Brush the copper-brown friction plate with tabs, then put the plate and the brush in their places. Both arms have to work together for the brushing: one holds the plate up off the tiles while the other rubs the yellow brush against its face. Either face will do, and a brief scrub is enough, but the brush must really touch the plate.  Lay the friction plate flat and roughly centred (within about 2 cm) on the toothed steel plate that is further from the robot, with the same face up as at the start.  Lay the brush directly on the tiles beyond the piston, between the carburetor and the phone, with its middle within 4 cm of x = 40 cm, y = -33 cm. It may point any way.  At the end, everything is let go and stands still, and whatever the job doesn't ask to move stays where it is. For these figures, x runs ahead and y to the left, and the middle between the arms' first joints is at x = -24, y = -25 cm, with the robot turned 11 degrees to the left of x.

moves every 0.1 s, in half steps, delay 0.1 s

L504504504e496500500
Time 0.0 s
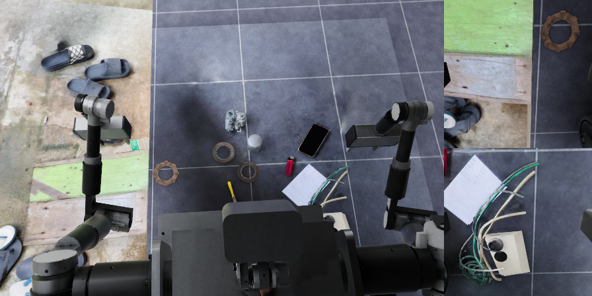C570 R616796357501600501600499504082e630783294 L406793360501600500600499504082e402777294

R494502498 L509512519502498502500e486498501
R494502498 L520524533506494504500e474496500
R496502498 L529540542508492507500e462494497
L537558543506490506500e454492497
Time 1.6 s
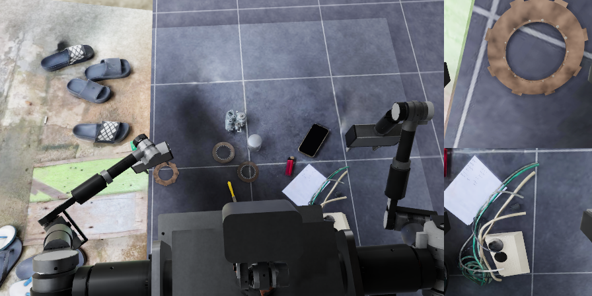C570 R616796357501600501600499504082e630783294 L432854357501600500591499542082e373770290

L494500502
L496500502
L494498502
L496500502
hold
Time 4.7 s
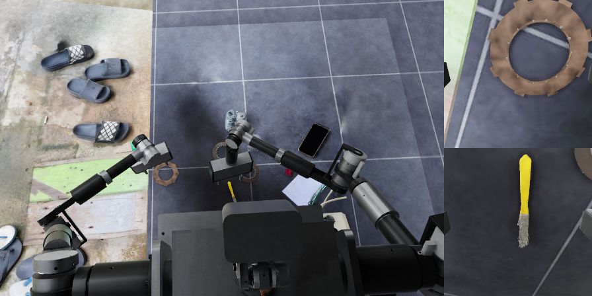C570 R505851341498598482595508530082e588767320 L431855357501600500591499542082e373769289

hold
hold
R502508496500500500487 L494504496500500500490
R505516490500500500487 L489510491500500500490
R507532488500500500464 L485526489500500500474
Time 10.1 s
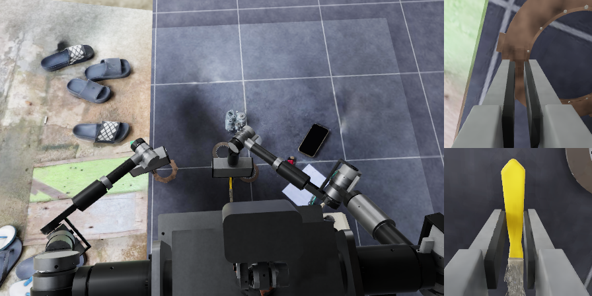C570 R506863347495599486600504497010e583773310 L430855354500600499592500538002e376773285

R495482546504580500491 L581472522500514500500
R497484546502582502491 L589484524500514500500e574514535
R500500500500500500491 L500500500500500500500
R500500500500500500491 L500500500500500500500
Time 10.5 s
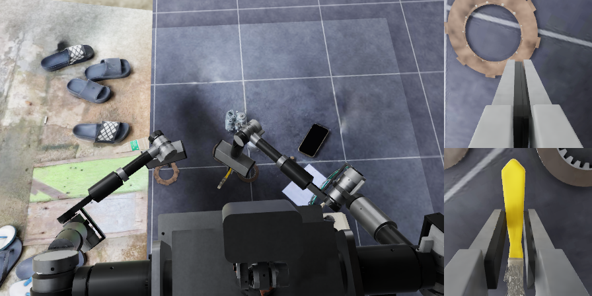C570 R505860355490599492587505450010e584774308 L444849358501600500595499530000e385774292

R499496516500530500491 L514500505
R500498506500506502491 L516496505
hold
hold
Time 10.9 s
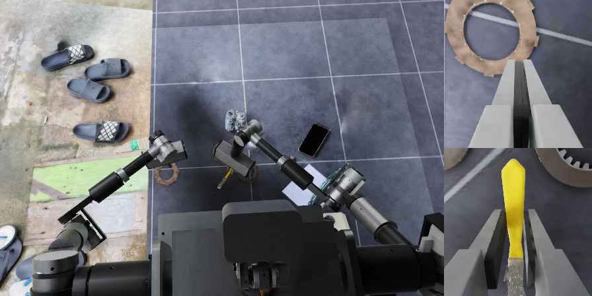C570 R505860355489599493583505445010e584774308 L445849358500600500596500530000e385774291

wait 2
L490506497500498500514
L480510495500496500508
L463522487500488500514
L449532484500482500515
L443542482500478500514
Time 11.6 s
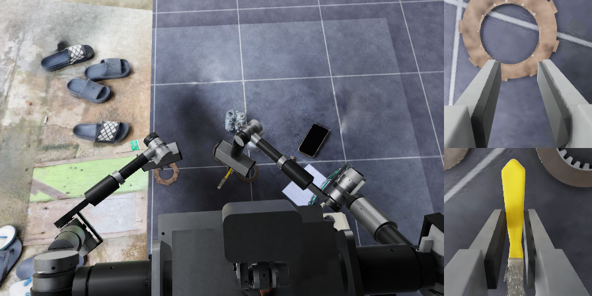C570 R505860355489599493583505445010e584774308 L439852356500600499594500535023e382775288

L445548482500476500511
L459554483500480500500
L471558488500484500500
L485548491498490500500
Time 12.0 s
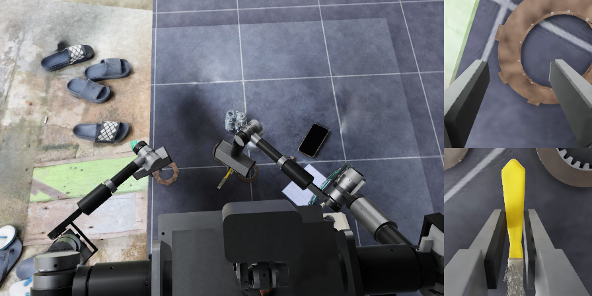C570 R505860355489599493583505445010e584774308 L429863353500600500587500550035e379777281

L494538496
L500524500
L500512498
L500506500
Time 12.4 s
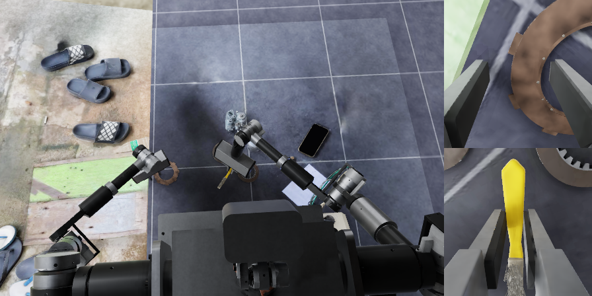C570 R505860355489599493583505445010e584774308 L427870353500600499585500553035e380778279

hold
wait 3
L502500500
L504502500
L504502500
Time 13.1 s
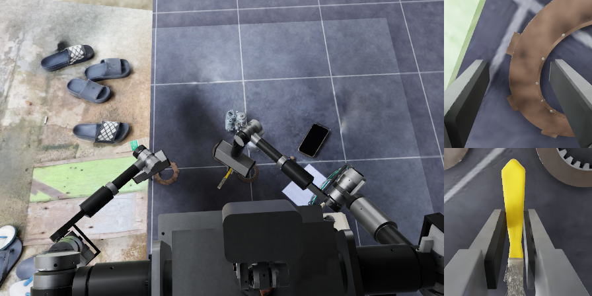C570 R505860355489599493583505445010e584774308 L427871352500600499585500553035e380778279

L506502500
L504502500
L502502500
L500504500
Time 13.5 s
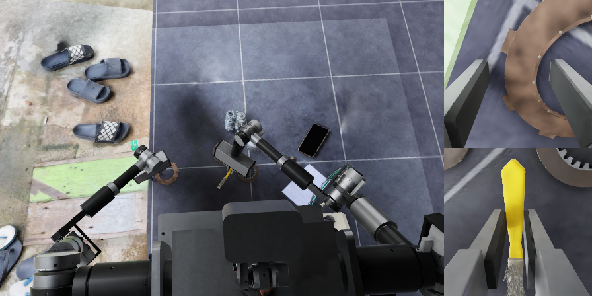C570 R505860355489599493583505445010e584774308 L428871352500600499585500553035e381778280

hold
L500504500
L500506500
hold
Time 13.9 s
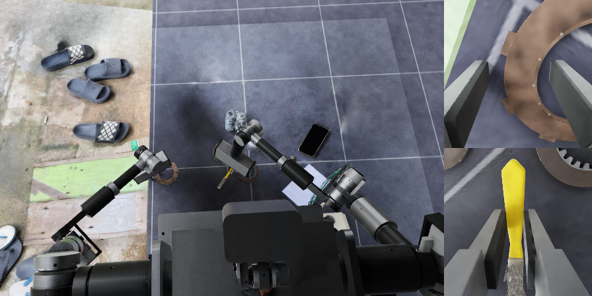C570 R505860355489599493583505445010e584774308 L428872353500600499585501552035e381778280

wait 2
L500498500
L500496498
L500496498
hold
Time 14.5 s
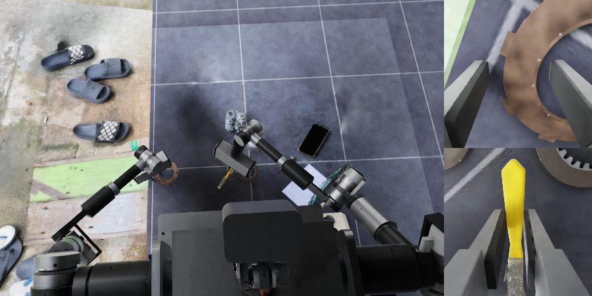C570 R505860355489599493583505445010e584774308 L428872353500600499585500553035e381778280

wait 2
L500502500
L500504500
L500504500
L500504498
L500502500500500500465
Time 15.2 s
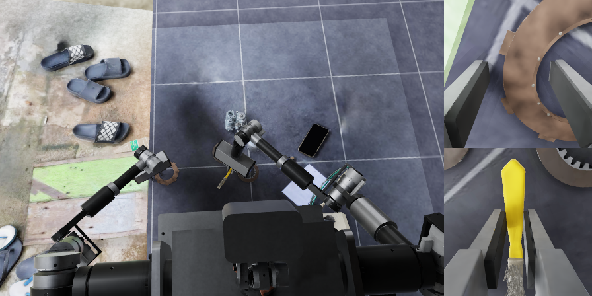C570 R505860355489599493583505445010e584774308 L428872353500600499585500553035e381778279

L500502500500500500465
L500500500500500500483
L498500500500500500484
L498502500500500500484
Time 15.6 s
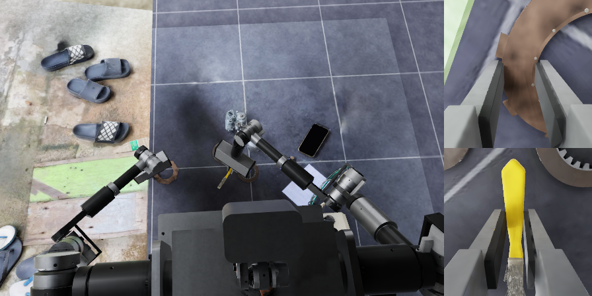C570 R505860355489599493583505445010e584774308 L428872353500600500585500553017e381778279

hold
hold
hold
hold
hold
L500500500
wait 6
L500498500
L500496500
hold
hold
hold
hold
hold
L500496500
L500494498
L500492500
L500490500
L500490500
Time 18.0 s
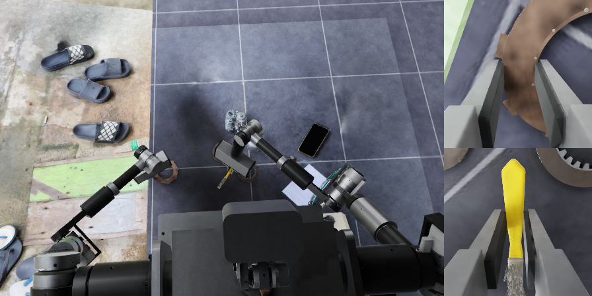C570 R505860355489599493583505445010e584774308 L428870353500600500585500553017e381778279

L500490500
L500494502
hold
hold
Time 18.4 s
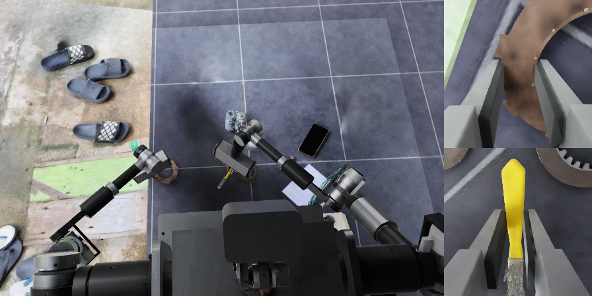C570 R505860355489599493583505445010e585774308 L429869352500600500585500553017e380778279

hold
R500494498 L504486500
R500490500 L506472500
R499482508500512500491 L528458508500506500490
R499476514500524500491 L547446515500510500490
R498482522502532502491 L567450523502516498490
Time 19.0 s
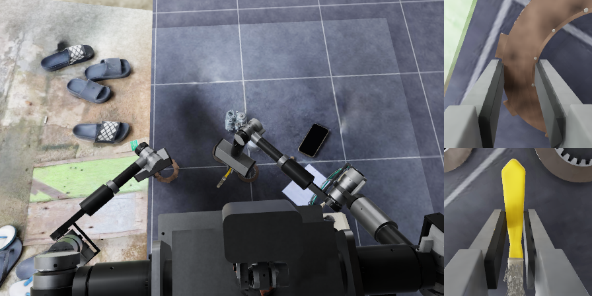C570 R505857356489599493580505440010e585774308 L432862353500600499586501551017e381777282

R498488528502538502491 L576458525502522498490
R498494530500542504491 L581464524500524500490
R496498532500546504491e503496508 L584468526500524500490
R496502532498546504491e501494510 L582474526500522500490
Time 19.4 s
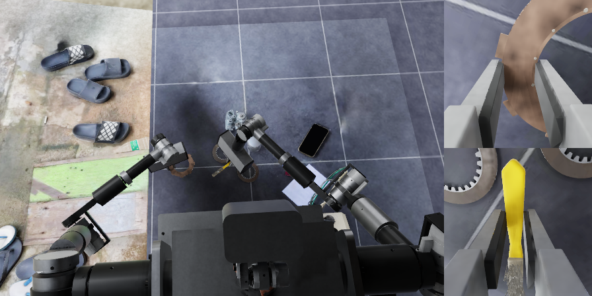C570 R504854362485599498557507418010e585774308 L448854358500600499593500536017e390776290

R498502534498542504491 L580476526502522500490e568500531
R492502530500538504491 L567480521502516498490e563504518
R488502527500534504491 L557486514500510498490
R487500517498522504491 L533492510
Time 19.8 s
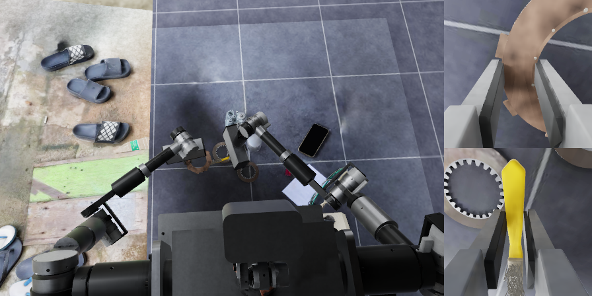C570 R504855369482598503528508404010e584773309 L464849362501600500597499523017e402776297

R485496511498512502491 L520494507
R488496505 L508498503e523510492
R492496501 Le519512485
Re509498509
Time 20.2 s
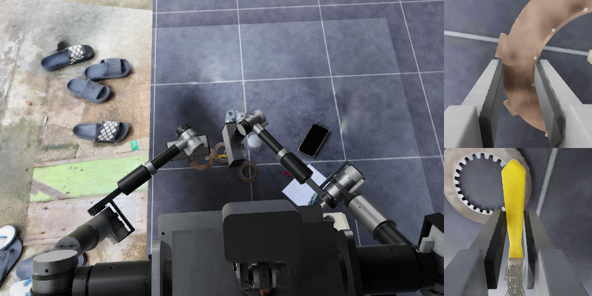C570 R501855371481598503520507402010e582772310 L467848364500600500598500521017e406776298

Re509498509
R504500502
hold
hold
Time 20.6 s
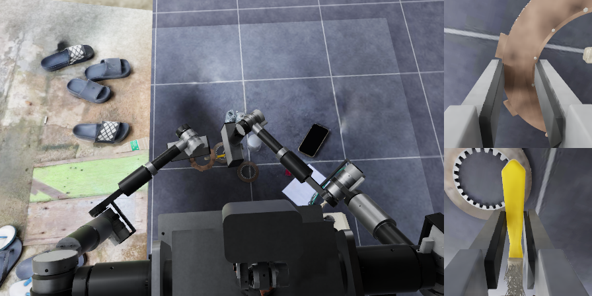C570 R500854371481598503520507402010e582771311 L467848363501600500598499521017e407777297

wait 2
R500498500
R500496500
R500494500
R500494500
R500496500
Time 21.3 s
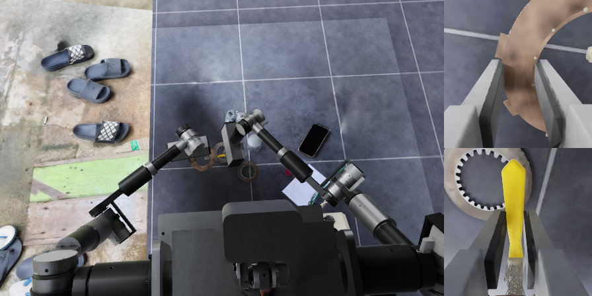C570 R500854371481598503520507402010e582771311 L467848364501600500598499521017e407777297

R500496500
R500496500
R500494500e511498511
Re511498511
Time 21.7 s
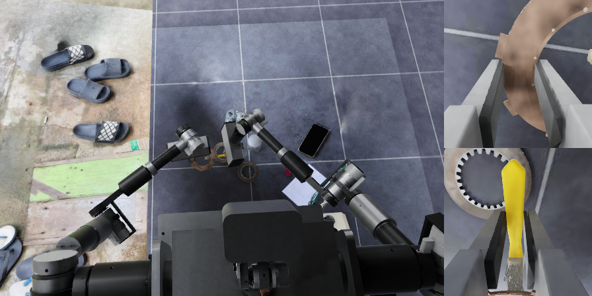C570 R500853371481598503520507402010e582771311 L467848364501600500598499521017e407777297

R504498502
R500496500
R500494500
R500496500
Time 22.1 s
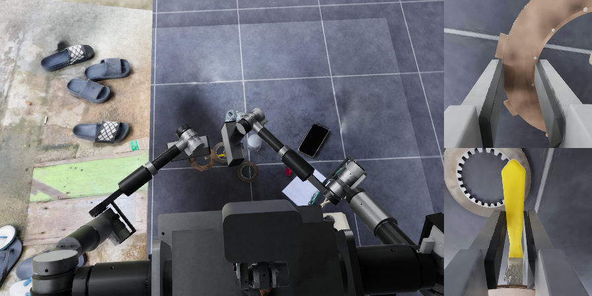C570 R500852371481598503520507402010e584771313 L467848364501600500598499521017e407777297

R500500500
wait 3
R500498500
R500496500
R500500500
R500500500
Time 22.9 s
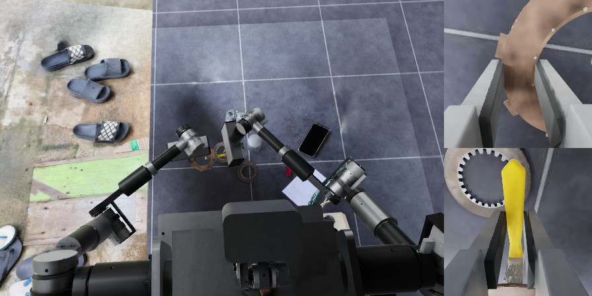C570 R501852371481598503520507402010e583771313 L467848364501600500598499521017e407777297

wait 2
R486500497
R474500494
R486496497
R504498500
R522500506
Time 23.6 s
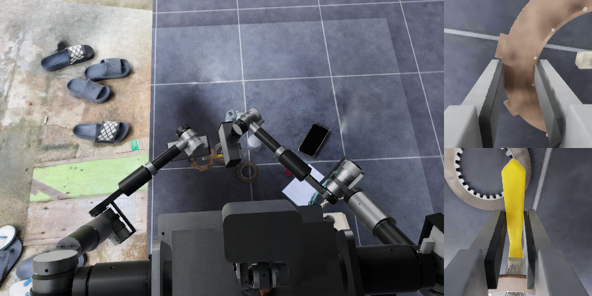C570 R498852370481598503520507402010e582770313 L467848364501600500598499521017e407777297

R534498508
R528500506
R518500503
R496500498e505494510
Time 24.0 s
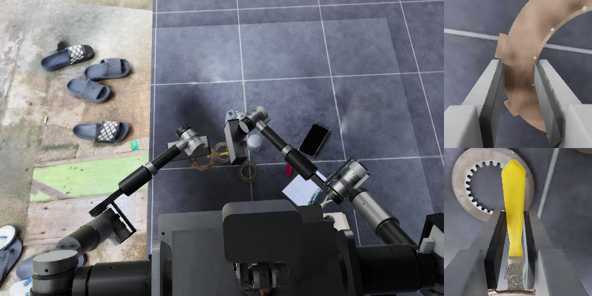C570 R504851372481598503520507402010e586771313 L467848364501600500598499521017e407777297

R478500496e491488511
R474498498
R468498494
R484498495
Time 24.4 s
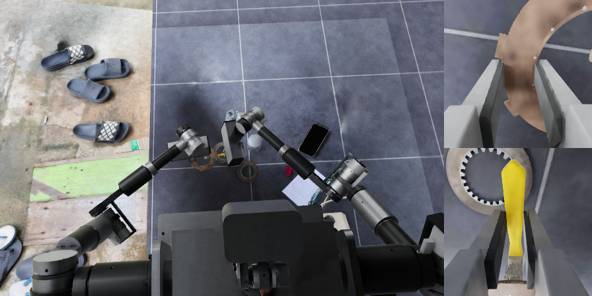C570 R498851371481598503520507402010e584770314 L467848364501600500598499521017e407777297

R500498498
R520500503
R532498506
R530500508
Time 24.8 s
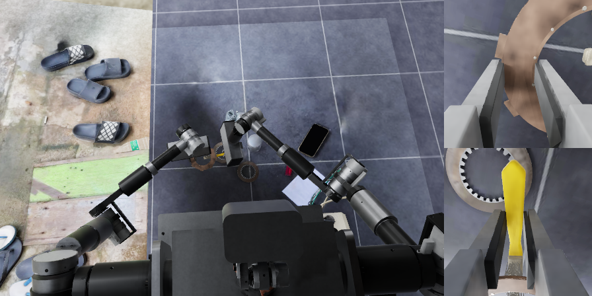C570 R500850371481598503520507402010e585770314 L468848364501600500598499521017e407777297

R522500506
R500500500e507496511
R482500497e491490511
R474498496
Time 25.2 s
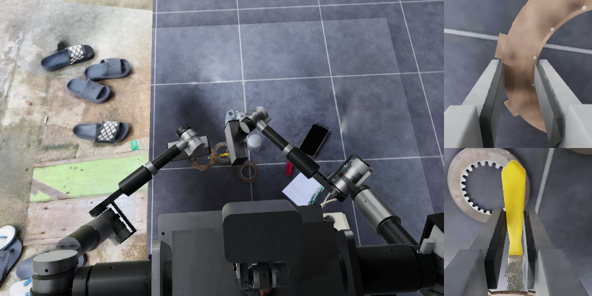C570 R503851372481598503520506402010e588770315 L467848364501600500598499521017e407777297

R466498492
R480498495
R496498500
R516498503
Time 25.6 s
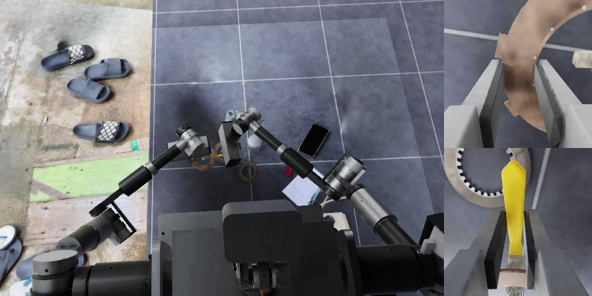C570 R498850370481598503520507402010e584769316 L467848364501600500598499521017e407777297

R532498506
R532500508
R524500506
R512502503
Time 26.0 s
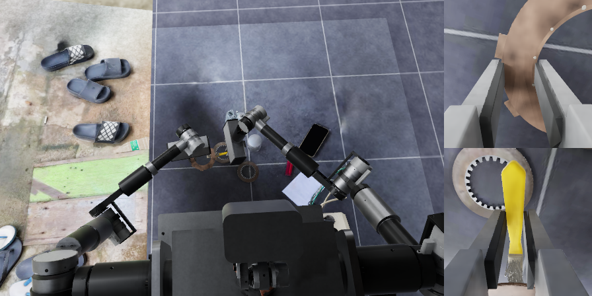C570 R503850372481598503520507402010e588770316 L467848364501600500598499521017e407777297

hold
hold
hold
R512500501
R522502504
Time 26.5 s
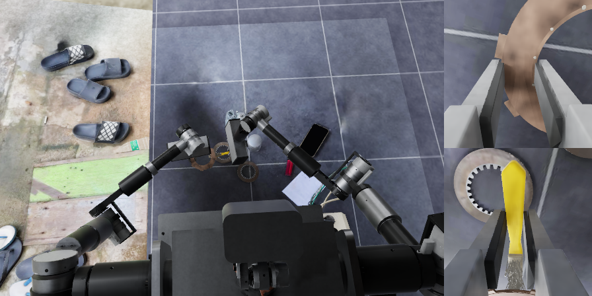C570 R504850372481598503520507402010e590770316 L467848364501600500598499521017e407777297

R545498513
R565490519
R578476529500504500491
R584466538500508500491
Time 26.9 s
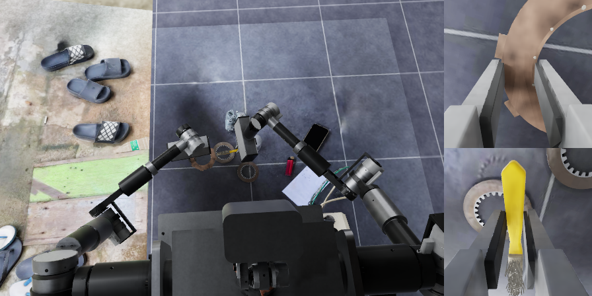C570 R515848375481598503520507402010e598772317 L467848364501600500598499521017e407777297

R585466548500510500491
R586468554500512502491
R586478560502514502491
R586488562502514502491
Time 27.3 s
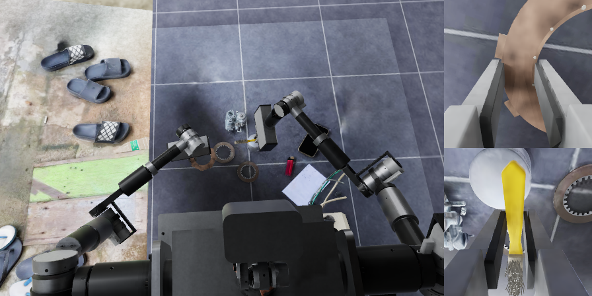C570 R535841386480598505510507401010e612771320 L467848364501600500598499521017e407777297

R584502562500514502491
R584516564500514500491
R576536559500512500491
R568552557500512502491
